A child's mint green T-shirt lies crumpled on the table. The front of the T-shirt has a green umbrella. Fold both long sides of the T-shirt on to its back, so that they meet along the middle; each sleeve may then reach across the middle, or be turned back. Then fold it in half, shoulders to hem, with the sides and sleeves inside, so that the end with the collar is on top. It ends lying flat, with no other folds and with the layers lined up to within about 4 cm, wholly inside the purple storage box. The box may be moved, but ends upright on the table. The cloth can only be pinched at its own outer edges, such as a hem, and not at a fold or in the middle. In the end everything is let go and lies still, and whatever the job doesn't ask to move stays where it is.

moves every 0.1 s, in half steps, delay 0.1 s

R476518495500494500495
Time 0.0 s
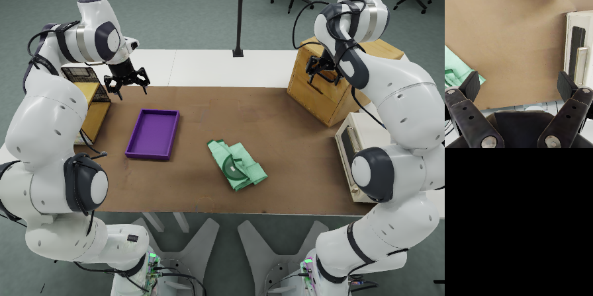C556 R596659426503600498599497485089e603621313 L416665419503600497595499530089e411615303

R451536493500488500495
R431552488500484500500
R443546487500486500500
R443546481502486502495
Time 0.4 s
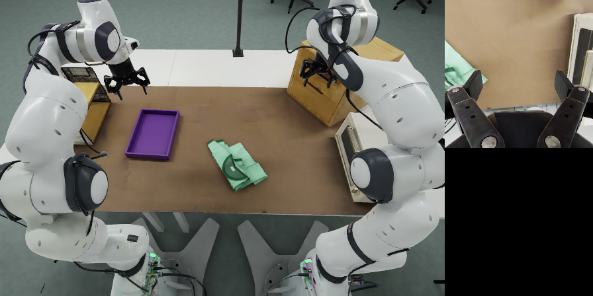C556 R590664427503600497599497490084e602621313 L416665419503600497595499530089e411615303

R443546477502484502495
R434552474502482502495
R446540473502484502500
R444542471502484502500
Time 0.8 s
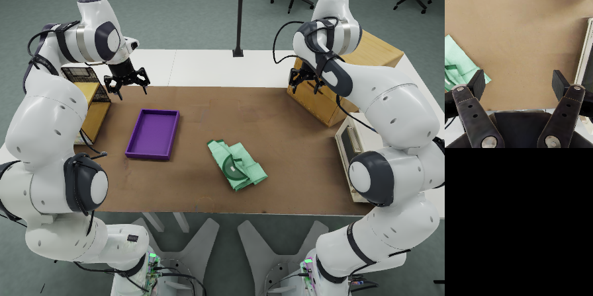C556 R579672426503600497600497498079e600621312 L416665419503600497595499530089e411615303

R442544471504482502500
R432550472504480502500
R446540473502484502500
R446542473502484504491
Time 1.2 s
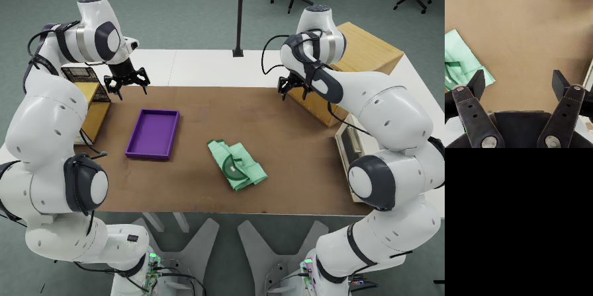C556 R571678424503600498600497505079e599620311 L416665419503600497595499530089e411615303

R444544473502484504491
R434550474502482504491
R448538475502486502500
R444540475502484502495
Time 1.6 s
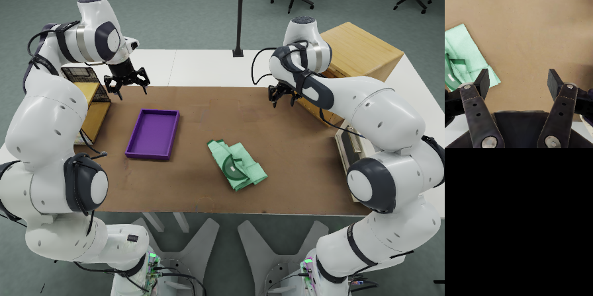C556 R561685423503600498599497512070e597620310 L416665419503600497595499530089e411615303

R443544477502482504495
R435552478502480504495
R449542481502484502500
R445544483502484502495
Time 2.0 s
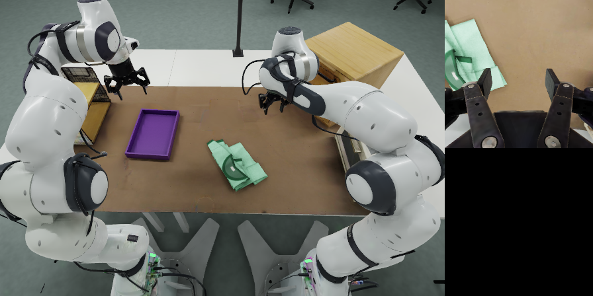C556 R552692420503600498598498520065e596620310 L416665419503600497595499530089e411615303

R441548486502484502495
R431554486502482502500
R447544489500484502500
R445546489500484502495
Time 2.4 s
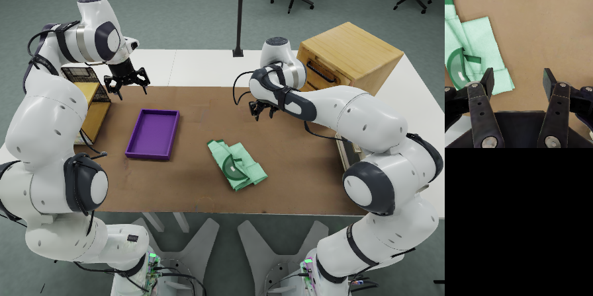C556 R543698418502600499596498527060e594621311 L416665419502600497595499530089e411615303

R443548491502482502495
R433554490502480502500
R447544491502484500500
R447546491502482500495
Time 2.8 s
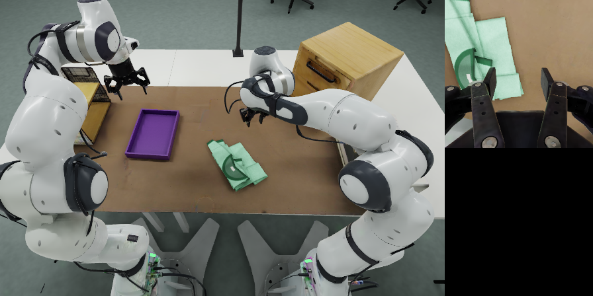C556 R533705416501600498594500534055e592622313 L416665419502600497595499530089e411615303

R445548493504482500495
R437554492504480500500
R452544495504484498500
R447546493502482498500
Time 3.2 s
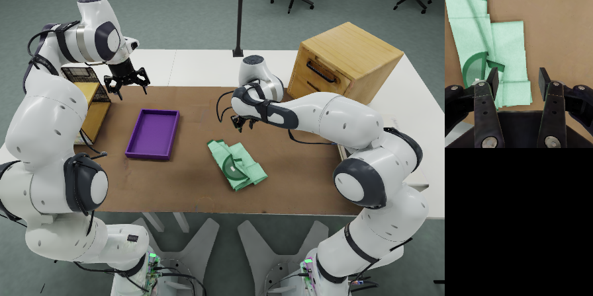C556 R524713414500600499591501541050e590624316 L416665419502600497595499530089e411615303

R444548495502482500500
R434552494504480500500
R448540499504484500500
R448546499502484500492
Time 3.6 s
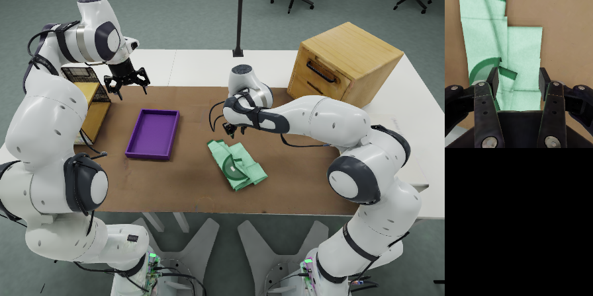C556 R515720412500600499588500548050e587626320 L416665419502600497595499530089e411615303

R450552501502484500492
R448556503502484500492
R458544505502488500500
R468542508502490500500
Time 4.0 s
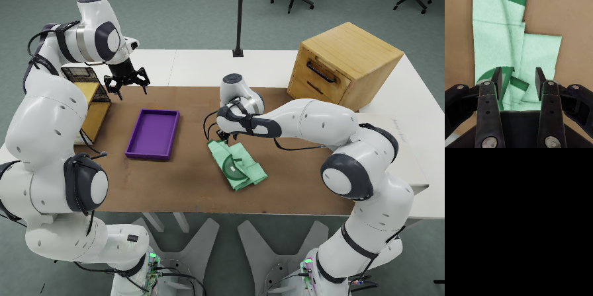C556 R508728411500600499584500554041e584628323 L416665419502600497595499530089e411615303

R479536509504492500500
R483534511504494500500
R487532509
R488526507
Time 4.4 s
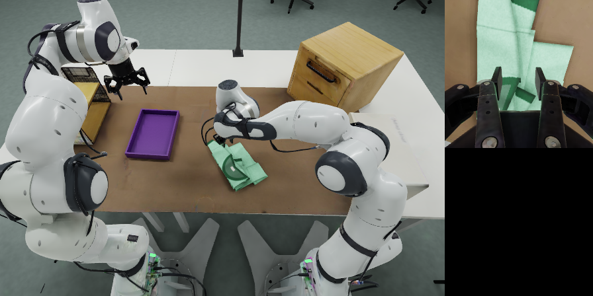C556 R505734411500600499583500556041e582631327 L416665419502600497595499530089e411615303

R490522505
R492518504
R492518504502496500500
R492518502
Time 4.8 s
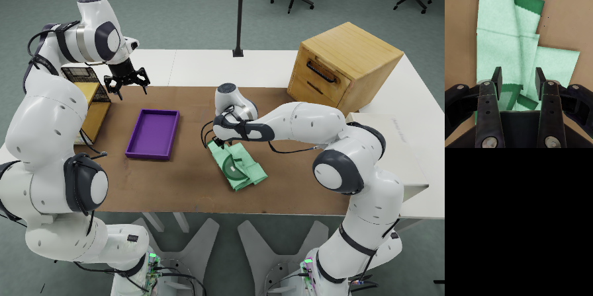C556 R504738411500600499582501557041e581632328 L416665419502600497595499530089e411615303

R492516504
R494510504
R496506504
R498500504
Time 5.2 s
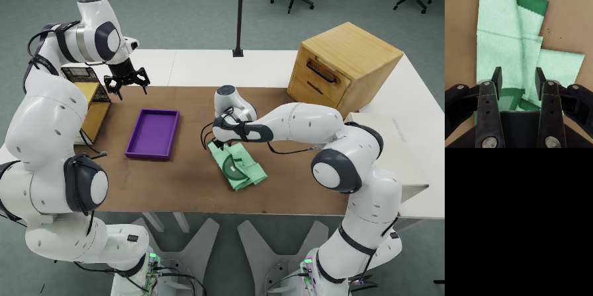C556 R503741411500600498582501558041e581633329 L416665419502600497595499530089e411615303

R498498504
R498498504
R498498504
hold
hold
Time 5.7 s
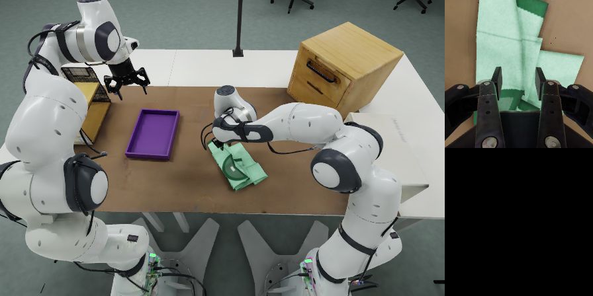C556 R503741411500600499581500558041e581633329 L416665419502600497595499530089e411615303

hold
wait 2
R500514496
R500526492
R499534488
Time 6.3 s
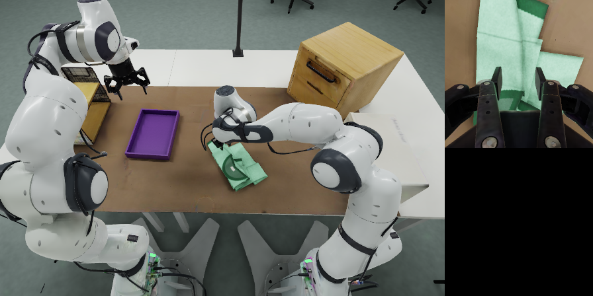C556 R503741411500600500581500559041e580633329 L416665419502600497595499530089e411615303

R501536486
R503532488
R504528492
R504524494
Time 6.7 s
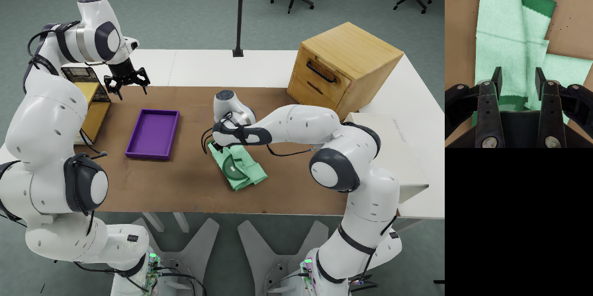C556 R502745410500600500580500559041e580634330 L416665419502600497595499530089e411615303

R504524494
R504524494
R504518494
R504512494
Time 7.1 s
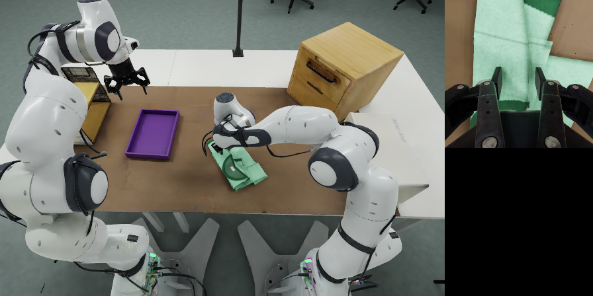C556 R502748410500600499580500560041e580635331 L416665419502600497595499530089e411615303

R504508496
R506506496
R506506496
R506504496502504500460
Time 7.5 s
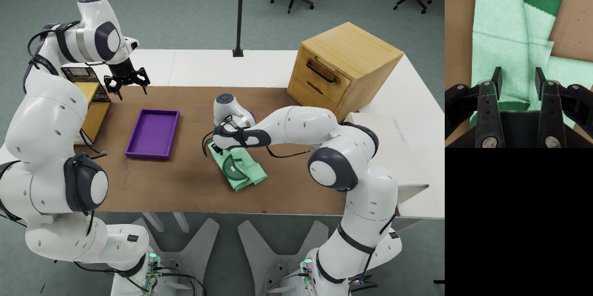C556 R502749410500600499580500559041e580635331 L416665419502600497595499530089e411615303

R506504498502504500460
R506502498502502500461
R508502496500500498468
R510504493500500498478
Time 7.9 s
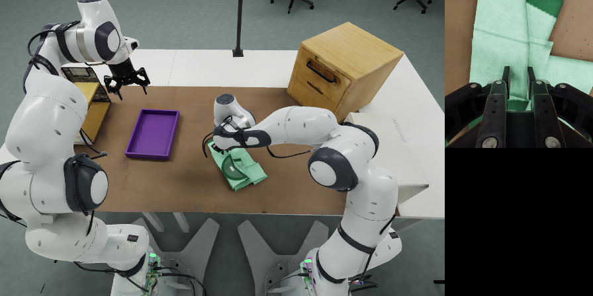C556 R502749410499600500581500558012e580635331 L416665419502600497595499530089e411615303

R508504496500500498488
R506502496500500498488
R504502498500500498488
hold
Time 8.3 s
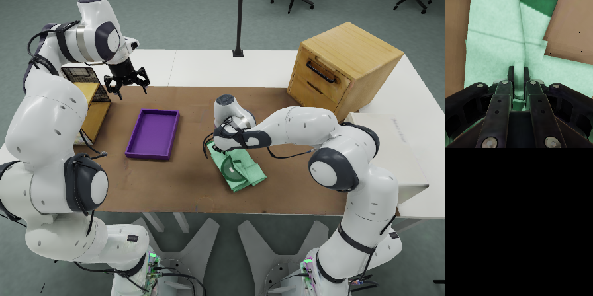C556 R502749409500600500581500558012e580634331 L416665419502600497595499530089e411615303

hold
hold
hold
hold
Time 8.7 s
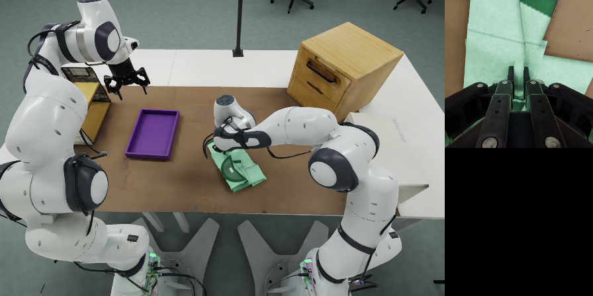C556 R503750409500600501581500558012e580634330 L416665419502600497595499530089e411615303

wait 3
R502454506510500495490
R503408510521498491490
R505364518531496486490
R507334520537496484490
R512324527541494481490
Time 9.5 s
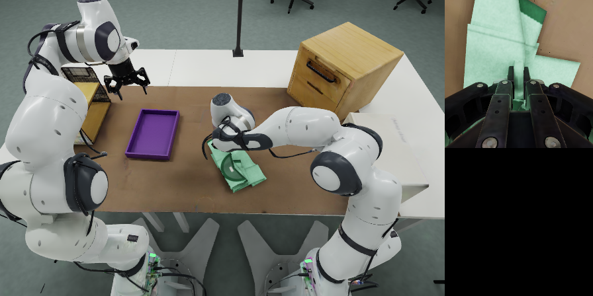C556 R502740412505599511580490559012e580631326 L416665419502600497595499530089e411615303

R514326535541494481490
R517334545543492481490
R515338553543490481490
R514342559545490481490
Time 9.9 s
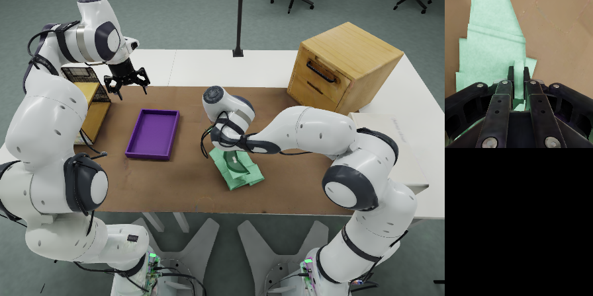C556 R504716417513593533575468558012e582625316 L416665419502600497595499530089e411615303

R512342559543490481490
R510346566543492483490
R510348569543492483490
R513352579543494485490
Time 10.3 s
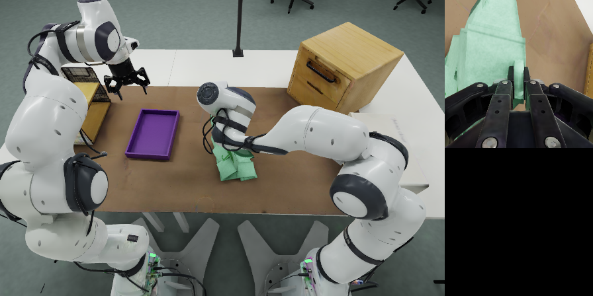C556 R507695426519581555567448553012e583623310 L416665419502600497595499530089e411615303

R515356583541496487490
R516360589541496489490
R514360593542498491490
R512362595542496491490
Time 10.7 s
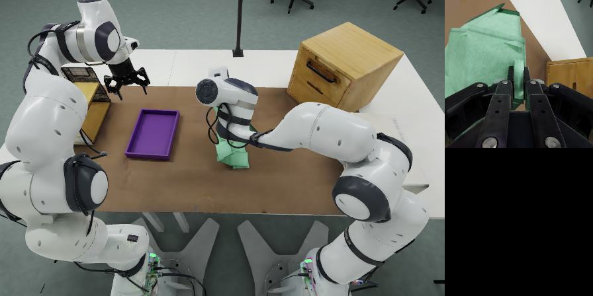C556 R510675438523565573561432541012e584622309 L416665419502600497595499530089e411615303

R506362598542496493490
R502366600542494493490
R500368604542494493490
R499374610542494493490
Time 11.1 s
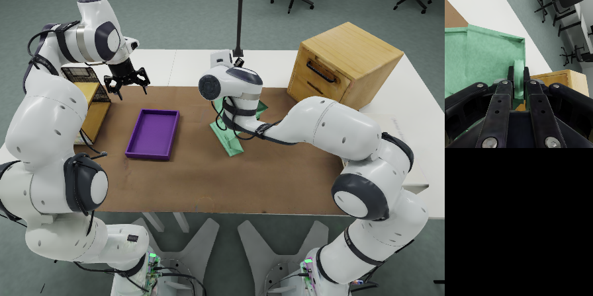C556 R515655450525545586556421525012e584623311 L416665419502600497595499530089e411615303

R499376614542494493490
R501380620540496492490
R504382624540496492490
R504384630540498492490
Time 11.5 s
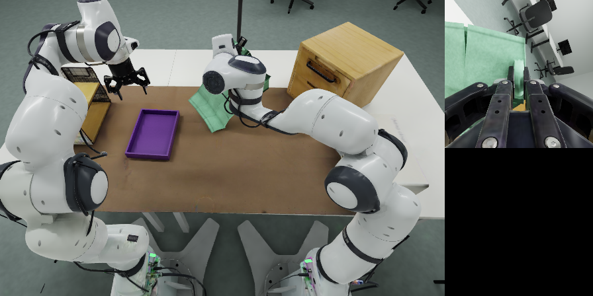C556 R518637464526524594550414508012e583625316 L416665419502600497595499530089e411615303

R506384632540498492490
R506386636540498492490
R508388638540498492490
R511392642542498493490
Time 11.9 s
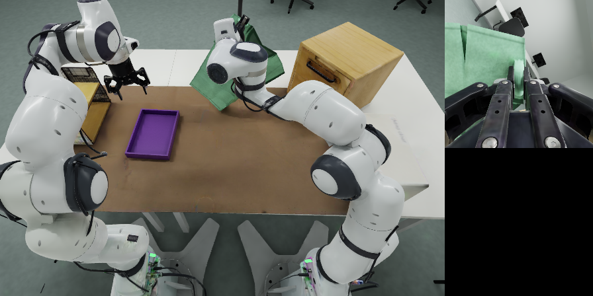C556 R521621480526503597544411491012e579632326 L416665419502600497595499530089e411615303

R513400639542498493490
R511426614534498496490
R507452578522498499490
R507468546514500499490
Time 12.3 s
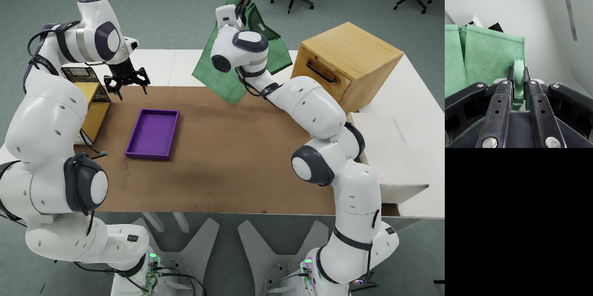C556 R522609497524485596542412476012e574645340 L416665419502600497595499530089e411615303

R505472524508500500490
R509474515506500500490
R509478511
R509484509
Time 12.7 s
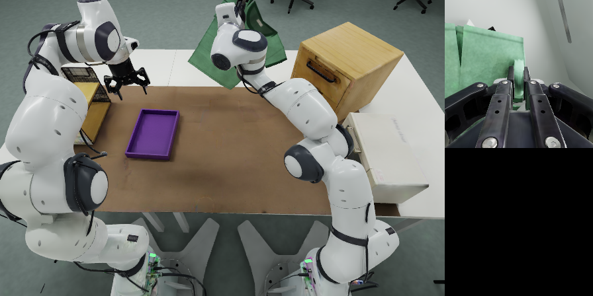C556 R522607499524482595542413473012e572652344 L416665419502600497595499530089e411615303

R511488509
R510486505
R510486501
R506488500
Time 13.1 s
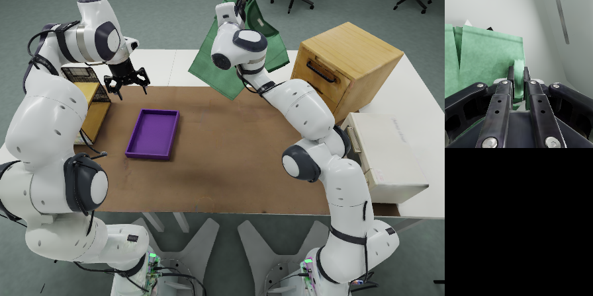C556 R522606500525481595541413472012e571654346 L416665419502600497595499530089e411615303

R502494498
hold
R498504500
R500506500
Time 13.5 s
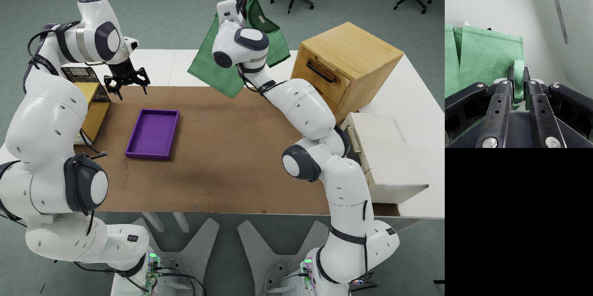C556 R523605500524481595542414472012e571655347 L416665419502600497595499530089e411615303

R500504500
R502504500
hold
hold
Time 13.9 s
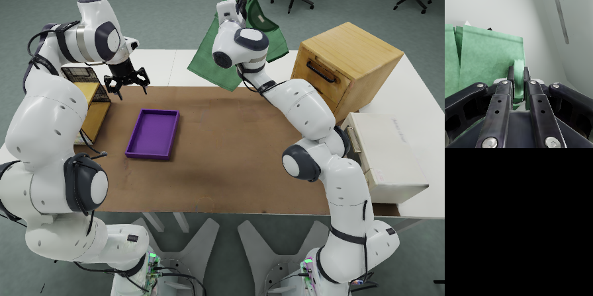C556 R523605500524481595542414472012e571655347 L416665419502600497595499530089e411615303

hold
hold
hold
hold
